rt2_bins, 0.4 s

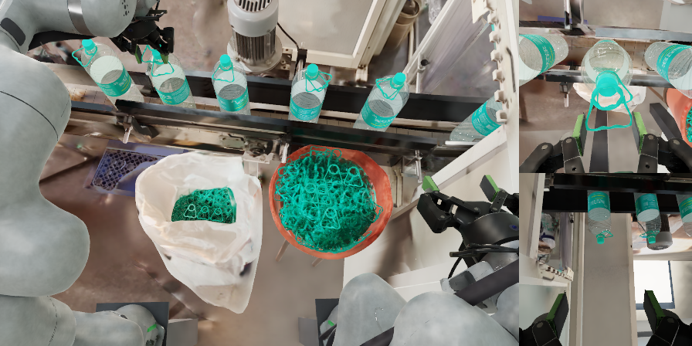R 239 -361 531, 83 -3 -56, 2 100 -2, 88. L 624 202 361, 7 -1 -100, -5 -100 1, 56. Camera 50 -33 1084, 35 -2 -94, -2 -100 1

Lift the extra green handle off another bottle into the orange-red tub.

0 128 128 128 128 128 128 0 120 119 128 128 128 128 132
